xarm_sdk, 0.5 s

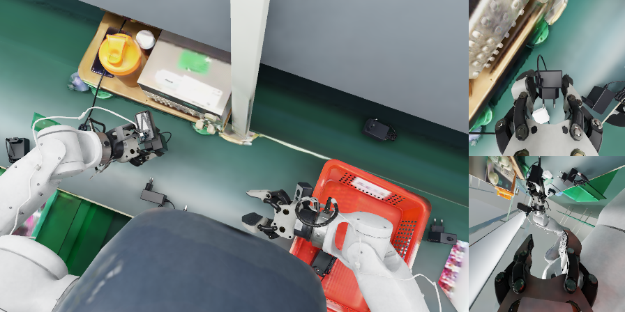R 236 -28 223, -1 94 -33, -88 -17 -44, 53. L 312 250 88, 45 -52 -73, -80 -60 -7, 45. Camera 192 -13 1002, 17 6 -98, 34 -94 0
right.set_servo_cartesian([236.5, -28.1, 222.8, -126.7, 56.7, -31.1])
right.set_gripper_position(371)
left.set_servo_cartesian([311.6, 249.7, 87.6, -174.8, -42.9, -56.6])
left.set_gripper_position(320)

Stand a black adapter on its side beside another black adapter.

right.set_servo_cartesian([237.7, -28.9, 221.9, -126.9, 56.7, -31.4])
right.set_gripper_position(367)
left.set_servo_cartesian([284.9, 204.1, 122.0, -137.7, -44.7, -118.1])
left.set_gripper_position(0)
